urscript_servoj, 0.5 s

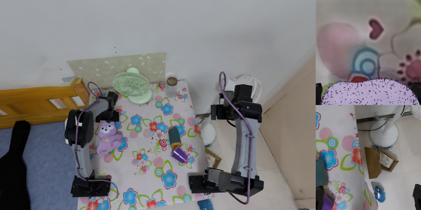R joints -14 74 91 -79 -6 -11, 272 -359 606, 47 0 -88, -2 -100 -1, 90. L joints -12 123 85 -53 -17 -20, 390 279 322, 4 29 -96, 15 -95 -28, 88. Camera -119 -37 1312, 53 -2 -85, -3 -100 0
servoj([-0.2379, 1.2984, 1.5833, -1.3847, -0.1098, -0.1900]) # right
rq_move(0) # right
servoj([-0.2020, 2.1477, 1.4826, -0.9296, -0.2909, -0.3562]) # left
rq_move(3) # left

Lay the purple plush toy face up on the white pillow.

servoj([-0.2013, 2.1405, 1.4782, -0.9371, -0.2964, -0.3571]) # left
rq_move(12) # left
